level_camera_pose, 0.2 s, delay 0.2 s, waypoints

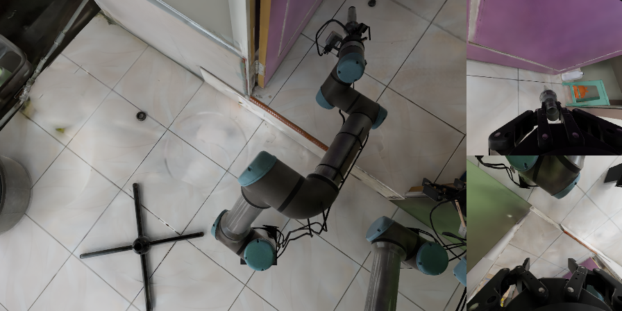R 574 890 59, 0 88 48, -100 -1 2, 87. L 383 982 609, 28 61 74, 43 -77 47, 27. Camera 1480, -6 99 16, 100 6 0
R643722265500588548400499502087 L596745402528561574543423547027

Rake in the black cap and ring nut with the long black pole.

L605758440534552578536416540000
